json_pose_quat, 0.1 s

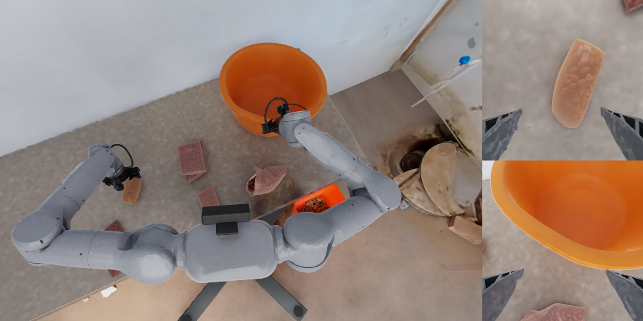R 445 -192 297, 52 10 -85, 15 -99 -2, 82. L 325 439 115, 0 1 -100, -21 98 1, 83. Camera -36 -33 1209, 35 -1 -94, -7 -100 -1
{"right": {"position": [0.445, -0.192, 0.297], "rotation": [0.030, -0.959, -0.072, -0.272], "gripper": 0.082}, "left": {"position": [0.325, 0.439, 0.115], "rotation": [0.001, -0.105, 0.994, 0.005], "gripper": 0.083}}

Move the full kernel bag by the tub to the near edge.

{"left": {"position": [0.313, 0.454, 0.100], "rotation": [0.001, -0.024, 1.000, 0.001]}}
